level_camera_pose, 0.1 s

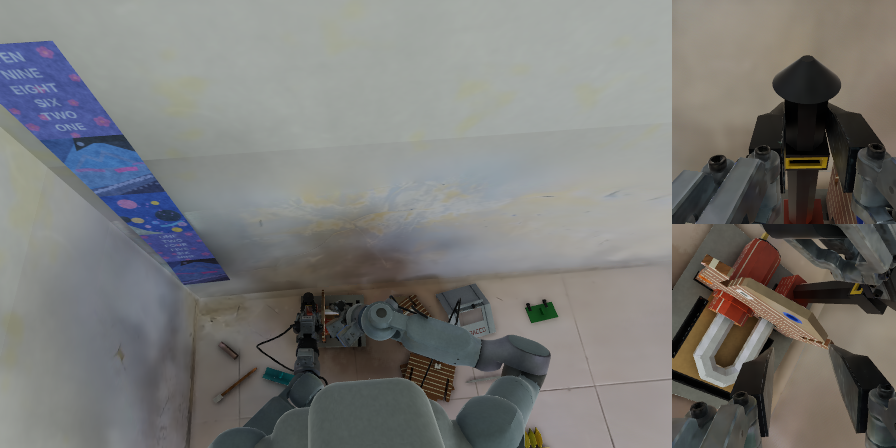R -18 1360 313, -42 86 28, -54 -49 68, 36. L -96 1352 354, -3 29 96, 100 0 3, 22. Camera 1572, -1 91 41, 100 1 0
R495840328458586528446451568036 L476838338497529596600500503022

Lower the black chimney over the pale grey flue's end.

L476838339498529596600501502000
